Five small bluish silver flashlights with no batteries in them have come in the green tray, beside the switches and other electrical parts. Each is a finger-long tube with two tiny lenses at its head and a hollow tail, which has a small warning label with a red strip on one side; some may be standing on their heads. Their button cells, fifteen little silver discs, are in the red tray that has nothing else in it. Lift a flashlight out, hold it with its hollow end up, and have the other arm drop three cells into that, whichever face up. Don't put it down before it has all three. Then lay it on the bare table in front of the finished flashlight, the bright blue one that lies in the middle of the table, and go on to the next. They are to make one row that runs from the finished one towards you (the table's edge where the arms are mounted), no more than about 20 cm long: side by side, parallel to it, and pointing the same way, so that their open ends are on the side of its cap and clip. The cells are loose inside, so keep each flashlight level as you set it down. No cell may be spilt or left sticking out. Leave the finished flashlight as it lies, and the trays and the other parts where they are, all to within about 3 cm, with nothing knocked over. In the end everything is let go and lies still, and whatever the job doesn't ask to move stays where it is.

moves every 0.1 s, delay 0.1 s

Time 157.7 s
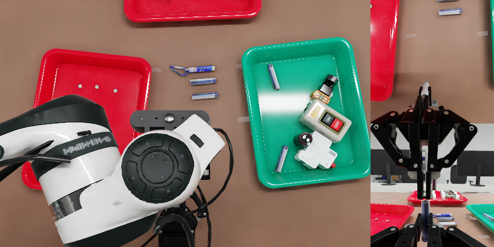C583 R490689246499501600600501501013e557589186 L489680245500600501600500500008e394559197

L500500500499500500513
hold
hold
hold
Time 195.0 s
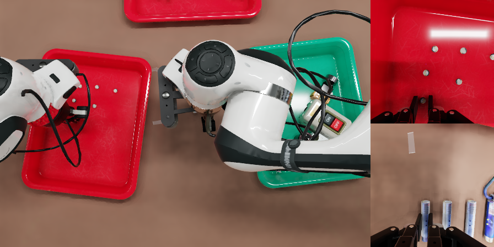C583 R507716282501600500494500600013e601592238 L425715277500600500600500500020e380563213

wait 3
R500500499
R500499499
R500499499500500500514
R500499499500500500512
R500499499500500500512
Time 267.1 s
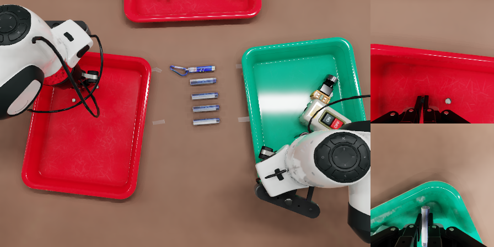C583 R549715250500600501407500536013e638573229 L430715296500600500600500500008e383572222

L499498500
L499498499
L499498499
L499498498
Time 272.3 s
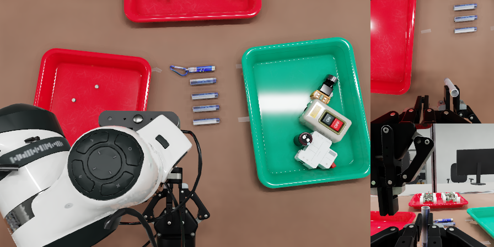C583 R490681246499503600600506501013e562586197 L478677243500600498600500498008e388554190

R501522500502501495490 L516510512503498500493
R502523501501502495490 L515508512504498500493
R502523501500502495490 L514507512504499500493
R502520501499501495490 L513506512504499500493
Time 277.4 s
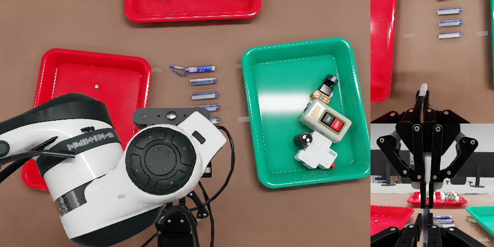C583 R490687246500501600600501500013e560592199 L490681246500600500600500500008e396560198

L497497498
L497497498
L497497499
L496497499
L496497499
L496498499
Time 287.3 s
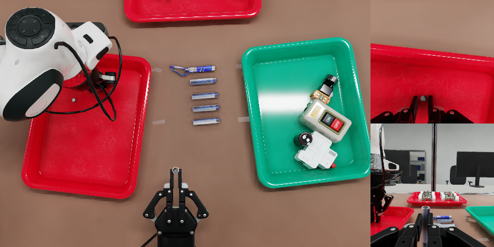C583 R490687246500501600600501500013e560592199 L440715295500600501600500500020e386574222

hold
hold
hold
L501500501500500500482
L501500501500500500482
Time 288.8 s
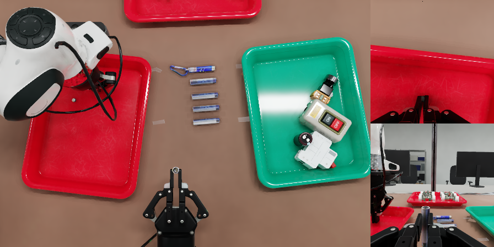C583 R490687246500501600600501500013e560592199 L440715296501600501600499500008e386574222

L500490499
L500481499
L507460490
L513441479
L527432458
L536429441
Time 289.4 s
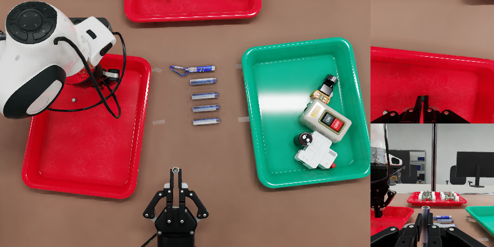C583 R490687246500501600600501500013e560592199 L445708295502600501600498499008e386571219

L542435426
L543443418
L541448417500498503493
L539450420500498502493
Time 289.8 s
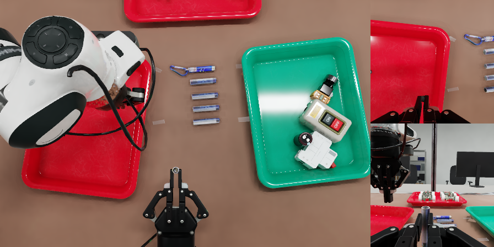C583 R490687246500501600600501500013e560592199 L462689278502600501600498498008e388562207

L538450424
L538450426
L534466436500498502493
L533481446500498502493
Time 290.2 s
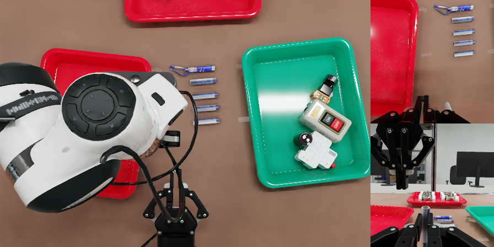C583 R490687246500501600600501500013e560592199 L479676256502600500600498498008e390557196

L524501465500498502493
L517515481500497502493
L509520494
L507521503
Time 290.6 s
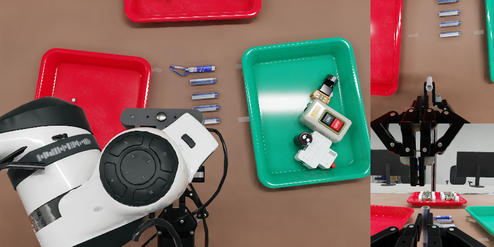C583 R490687246500501600600501500013e560592199 L487674244501600500600499498008e392556192

L505518506
L505513507
L503508506
L502504505
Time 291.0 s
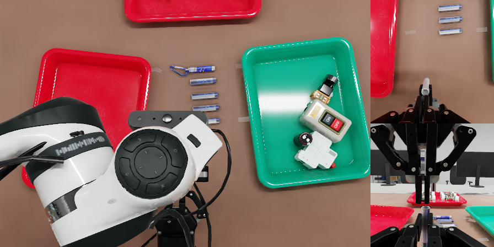C583 R490687246500501600600501500013e560592199 L489679244501600498600499499008e394558196

L501502504
L500501504
L500500504
L500500505
L499500505
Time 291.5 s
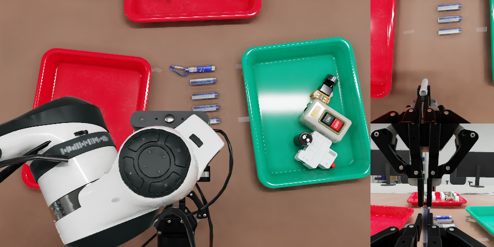C583 R490687246500501600600501500013e560592199 L490680244501600498600499500008e395559196

L500501503
L500501502
hold
hold
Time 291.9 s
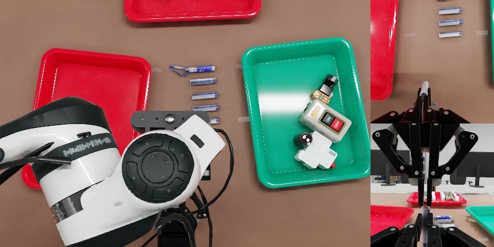C583 R490687246500501600600501500013e560592199 L490680245500600501600500500008e395559196

hold
hold
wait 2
L500499500500501500514
L500499500500501500512
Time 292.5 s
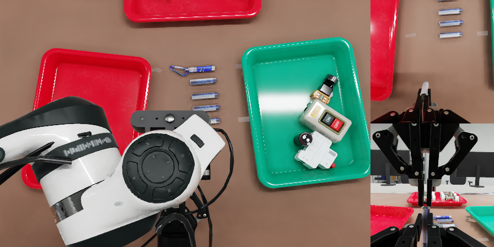C583 R490687246500501600600501500013e560592199 L490680245500600501600500500008e395559196

L500499499499501500512
hold
hold
hold
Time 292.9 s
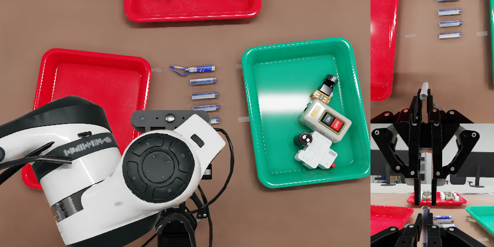C583 R490687246500501600600501500013e560592199 L490680245500600501600500500020e395559196

hold
hold
L495493499
L490485499
L473482508
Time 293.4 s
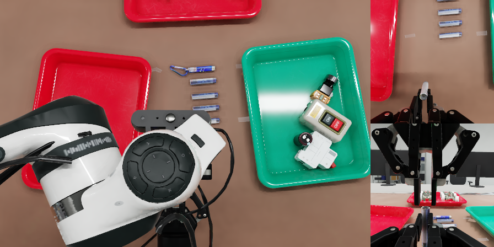C583 R490687246500501600600501500013e560592199 L490680245499600501600501500020e395559196

L456479517
L438492530
L424507538
L418522541
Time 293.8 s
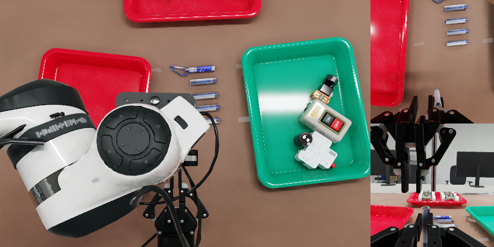C583 R490687246500501600600501500013e560592199 L481677253499600500600501498020e391557196

L419531541
L423534540
L426533539500498498500
L430534540500498497500
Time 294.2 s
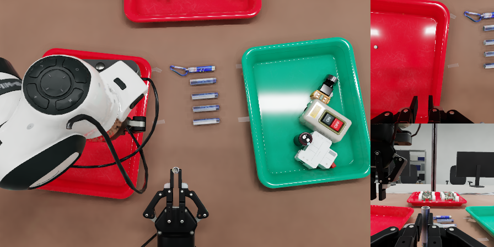C583 R490687246500501600600501500013e560592199 L457686268498600500600502499020e386557199

L432535542
L438538539
L443541536
L459541525
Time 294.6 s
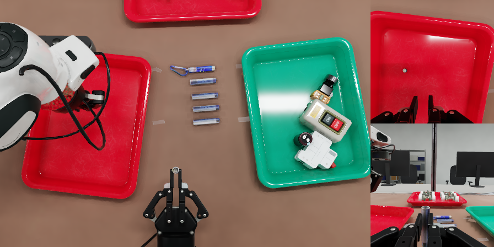C583 R490687246500501600600501500013e560592199 L436696282499600500600501500020e382559206

L472540517
L486533509
L494527506
L498519504
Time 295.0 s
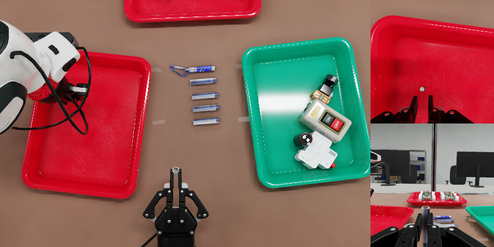C583 R490687246500501600600501500013e560592199 L427708287500600499600500501020e380564213

L498513504
L497509504
L497506504
L497505504
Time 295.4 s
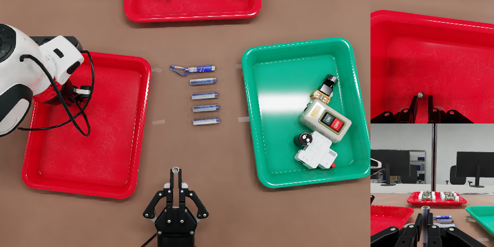C583 R490687246500501600600501500013e560592199 L428713287501600498600499500020e381567216

L497504503
L497502503
L497501503
L497500503
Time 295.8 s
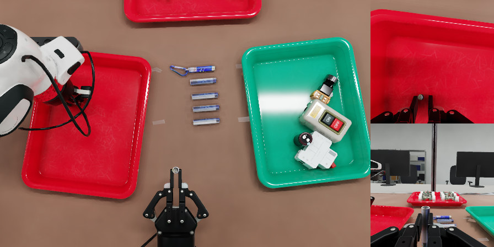C583 R490687246500501600600501500013e560592199 L427714287501600498600499500020e381567217

L497500503
L497500503
L498501501
hold
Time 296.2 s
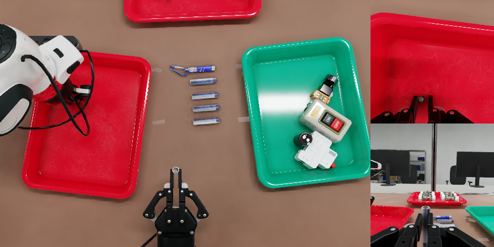C583 R490687246500501600600501500013e560592199 L427714288501600499600499500020e381567217

L500501498
L500500497
L499500498
L499499498
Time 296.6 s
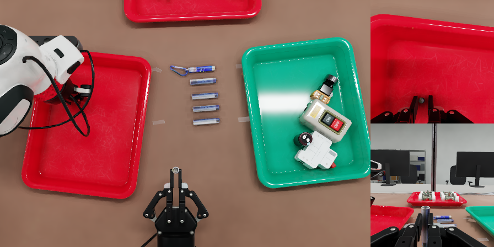C583 R490687246500501600600501500013e560592199 L427714288501600500600499500020e381567217

L498499498
L498499498
L499499498
L499499498
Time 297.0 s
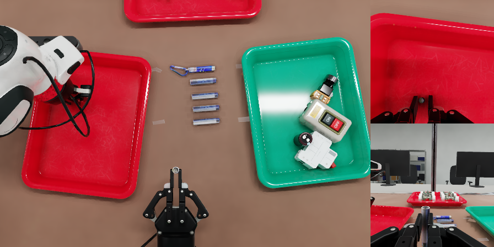C583 R490687246500501600600501500013e560592199 L427715288500600500600500500020e381567217

L499498499
L499498499
L499498500
L499498500
L499498500
L499498500
L499498500
L499498500
L499498500
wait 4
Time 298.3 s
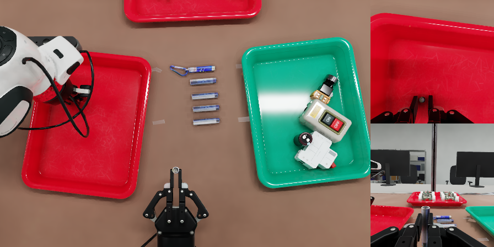C583 R490687246500501600600501500013e559592199 L427714288500600500600500500020e381567217

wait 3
L500501500
L500502500
L500503500
L500503500
L501503500
L501503501
L501502501
L501502501
L501502501
L501502501
L501502501
L501502501
L501502501
L501502501
L501502501
L501502501
L501502501
L501502501
hold
hold
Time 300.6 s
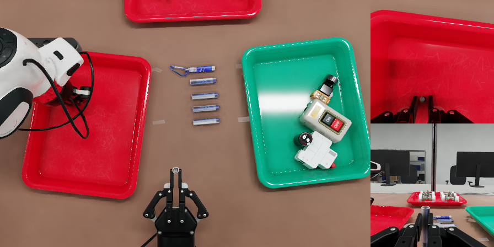C583 R490687246500501600600501500013e559592199 L427715287500600500600500500020e381567217

hold
hold
L501500501500500500482
L501499501500500500482
L501499501500500500484
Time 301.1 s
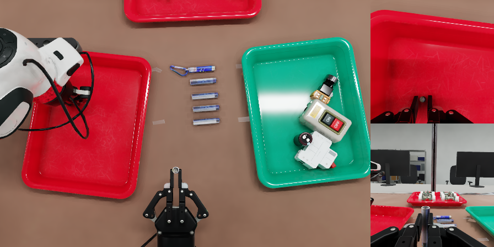C583 R490687246500501600600501500013e559592199 L427715287500600500600500500013e381567217

L501499501500500500495
L501499501500500500495
L501499501500500500495
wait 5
L500492499
L500483499
L507465493
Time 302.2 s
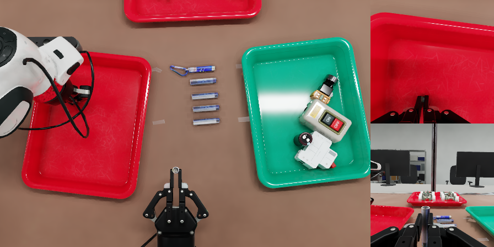C583 R490687246500501600600501500013e559592199 L427715288501600501600499500008e381567217

L514447486
L531437470
L545433456
L556438444
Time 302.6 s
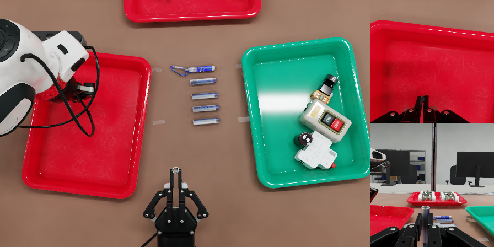C583 R490687246500501600600501500013e559592199 L433704287500600501600500499008e382563212

L560445436
L559451433
L557454435
L555455437
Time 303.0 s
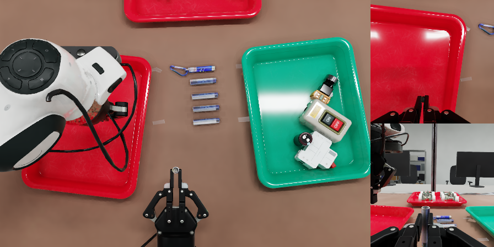C583 R490687246500501600600501500013e559592199 L454688272500600502600500499008e385557201

L555454440
L557455444
L558457446
L552476456
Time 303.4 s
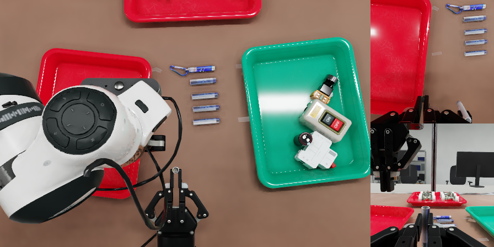C583 R490687246500501600600501500013e559592199 L473676256500600502600500499008e387554193

L544495465
L530511479
L521522489
L514523497
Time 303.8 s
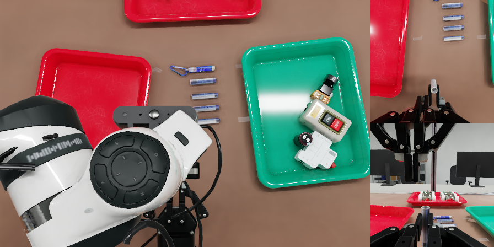C583 R490687246500501600600501500013e559592199 L485673245500600502600500500008e391555191

L512521501
L510514501
L509509500
L507504500
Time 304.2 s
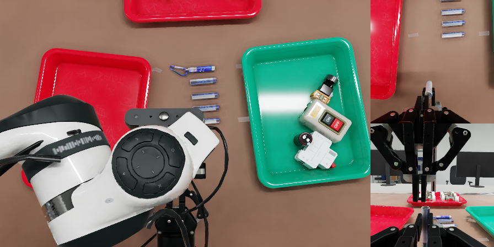C583 R490687246500501600600501500013e559592199 L488679245500600500600500501008e394558195

L506502500
L505501500
L504501500
L504501500
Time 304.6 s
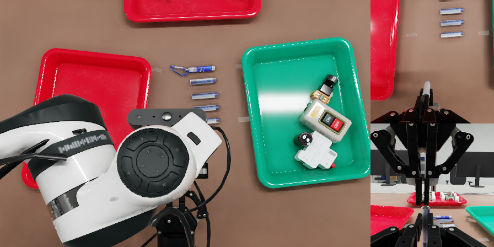C583 R490687246500501600600501500013e559592199 L489680245500600500600500501008e395559196

L503501500
L503500499
L502500499
hold
hold
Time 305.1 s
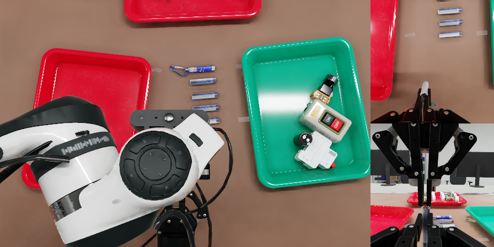C583 R490687246500501600600501500013e559592199 L490680245500600500600500500008e395559196

hold
hold
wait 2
L500500500500500500514
L500499500500500500512
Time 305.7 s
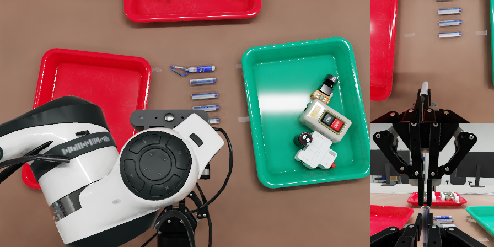C583 R490687246500501600600501500013e559592199 L490680245500600500600500500008e395559196

L500499500500500500512
hold
hold
hold
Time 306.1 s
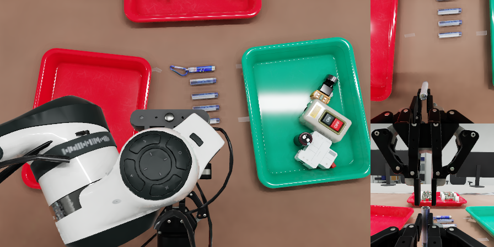C583 R490687246500501600600501500013e560592199 L490680245500600500600500500020e395559196

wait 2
L495492500
L491485500
R502500504492495500490 L472475502
R505501508485490500490 L452466504
R508502514474484498490 L426471508
R516496519468478496490 L405481508
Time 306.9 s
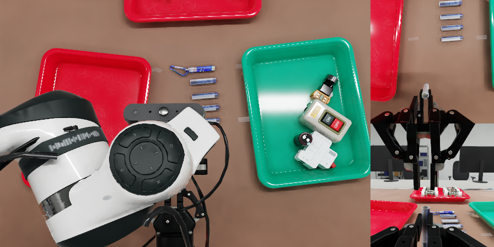C583 R488690246496508600600502504013e563590201 L486676248500600501600500501020e392557194

R522488520466475493490 L392493508
R529484517467474491490e593419507 L388501506
R532485511469474489490e586432497 L391505506
R531489506471474488490 L395506505
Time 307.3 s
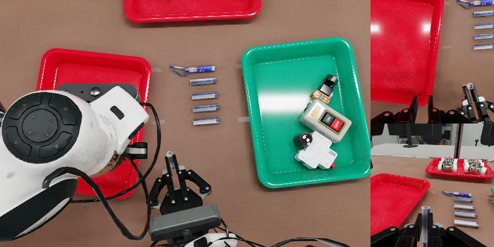C583 R488691253475543587597502526013e582573209 L459673254499600500600501501020e382550184

R528493504472474486490 L404505503
R524495504472473485490 L413504502
R520496503475475485490 L431502499
R515495503477479486490 L446501496
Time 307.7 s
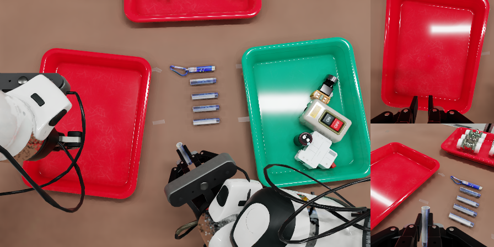C583 R494691256464571560585499552013e599563210 L432676258498600500600502501020e374547176

R508494503481482488490 L463500494
R504494501484483490490 L473499492
R502495501486484491490 L480499492
R502497502486485491490 L483498492
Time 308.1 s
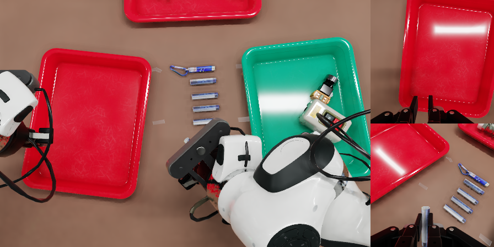C583 R498691259467586539573497569013e605563214 L421677260498600500600502501020e372546173

R503499503485482490490 L486498492
R505501505484480488490 L487498492
R505505509484474484490 L490498491
R504508513483470481490 L491497491
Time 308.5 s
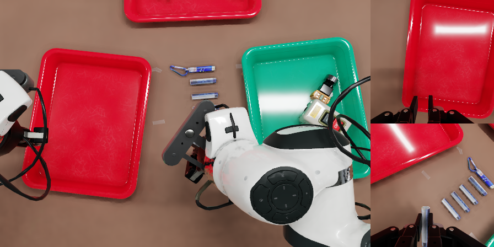C583 R502691260476594522556495583013e610565219 L419677260498600500600502501020e371546173

R501514513484464480490 L492497491
R499520512485461481490 L492497491
R496525507488463486490e484542532 L492497491
R493529502490466491490e482536523 L492497492
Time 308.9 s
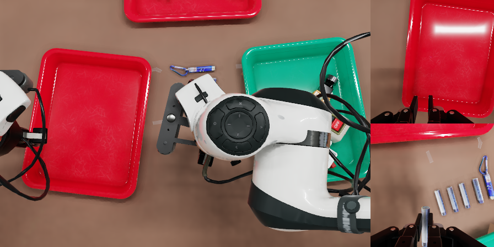C583 R507695266496600507519494598013e612575229 L419677259499600500600501501020e371546172

R492533498493477496490 L494497494
R493534498496488498490 L497498496
R494530499498495499490
R494526501 L502501500
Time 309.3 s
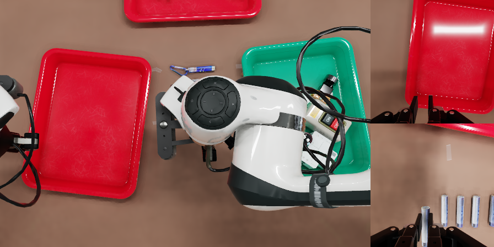C583 R507705266502600500495500600013e608584235 L416676257500600501600500500020e370546168

R493519503 L503502502
R492514504 L503502502
R492510504501501503490 L502502502
R491507504501501503490 L502502502
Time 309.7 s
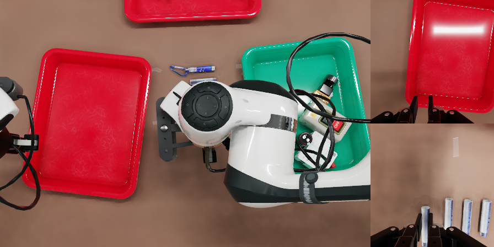C583 R507712266504600499493501600013e606588237 L416676257500600501600500500020e370546168

R492505503501501503490 L502502503
R491504503501501503490 L502502503
R491502503501501503490 L502502502
R491501503501501503490 L502502502
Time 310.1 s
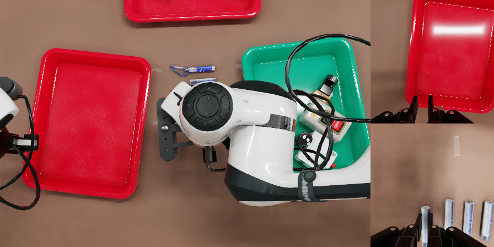C583 R507714266503600499493501600013e606589237 L416676257500600501600500500020e370546168

R492500503501501503490 L502502502
R492500503501501503490 L502501503
R492500503 L502500502
R494500503 L502499502
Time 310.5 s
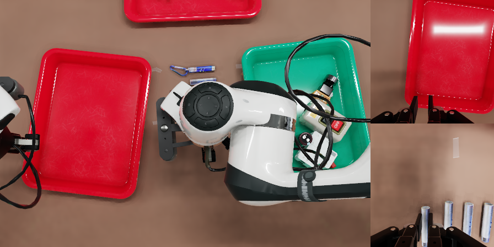C583 R506714266502600499493501600013e605589237 L416676257500600500600500500020e370546168

R496500502
R498500501
hold
hold
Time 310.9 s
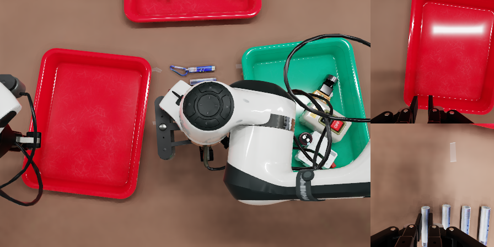C583 R505714267501600500493500600013e605589237 L417676258501600501600499500020e370546169

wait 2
L499500498
L499500499
L499500499
L499500499
hold
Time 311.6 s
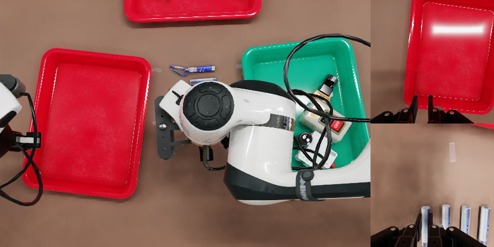C583 R505714267501600500494500600013e605589237 L417676258501600500600499500020e370546169

hold
R500501499
R500503499
R500504499
R500505499
R500505499
R499504500
R499503500
R499502500
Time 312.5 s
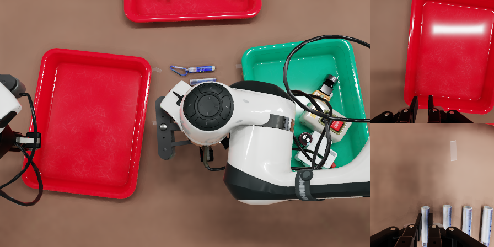C583 R505715266501600499494501600013e605590238 L417676258501600500600499500020e370546169

hold
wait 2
R500500500
hold
R500499500500500500514
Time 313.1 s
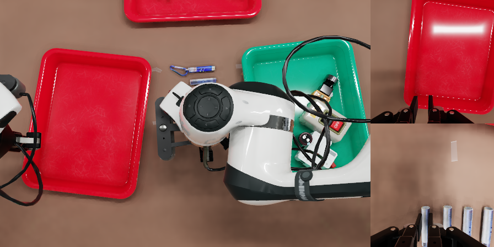C583 R505715266501600500494500600013e605590238 L417676258501600500600499500020e370546169

R500499500500500500512
R500499500500500500512
hold
hold
